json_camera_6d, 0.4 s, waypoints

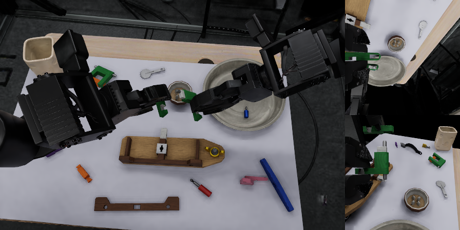R 63 -17 645, -73 34 59, 66 12 74, 12. L -33 -32 592, 51 -11 86, 75 -43 -50, 15. Camera 759, 0 -41 -91
{"right": {"position": [0.063, -0.017, 0.645], "rotation": [-0.180, -0.932, 0.316, 0.660, 0.124, 0.741], "gripper": 0.012}, "left": {"position": [-0.033, -0.032, 0.592], "rotation": [-0.418, -0.899, 0.134, 0.754, -0.425, -0.500], "gripper": 0.015}}

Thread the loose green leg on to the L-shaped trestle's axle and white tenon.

{"right": {"position": [0.063, -0.016, 0.644], "rotation": [-0.181, -0.931, 0.318, 0.658, 0.125, 0.743], "gripper": 0.000}, "left": {"position": [-0.025, -0.037, 0.581], "rotation": [-0.383, -0.915, 0.125, 0.744, -0.386, -0.545], "gripper": 0.000}}
